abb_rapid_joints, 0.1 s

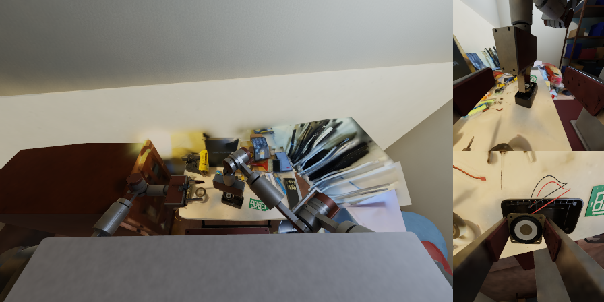R joints 132 -106 -127 -55 14 97 60, 386 -12 70, -1 0 -100, -35 -94 1, 41. L joints -91 -85 102 -77 -97 80 104, 372 127 166, -1 -100 0, -100 1 0, 83. Torso joints 22. Base. Camera 61 3 890, 61 -1 -79, -1 -100 0
T_ROB_R: MoveAbsJ [131.7,-105.8,-127.5,-55.0,14.3,97.4,60.4], vmax, fine, tool0;
T_ROB_R: g_MoveTo 40.8;
T_ROB_L: MoveAbsJ [-90.5,-85.1,102.3,-76.6,-97.4,79.6,103.9], vmax, fine, tool0;
T_ROB_L: g_MoveTo 83.0;
Set_torso [21.7];
Set_base [0.0,0.0,0.0];

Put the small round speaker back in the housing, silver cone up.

T_ROB_R: MoveAbsJ [132.0,-105.6,-127.9,-55.0,14.8,97.4,60.7], vmax, fine, tool0;
T_ROB_R: g_MoveTo 34.0;
T_ROB_L: g_MoveTo 83.7;
